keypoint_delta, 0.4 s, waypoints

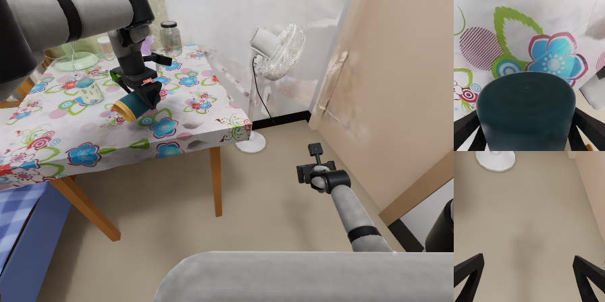R 342 639 515, 12 68 72, 98 -20 3, 89. L -234 316 506, -1 100 2, 79 1 -61, 69. Base. Camera 402, 0 72 70, 100 0 0

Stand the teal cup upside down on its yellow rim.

R500500500496501500504499500 L481492493522496537534497528 B500500497
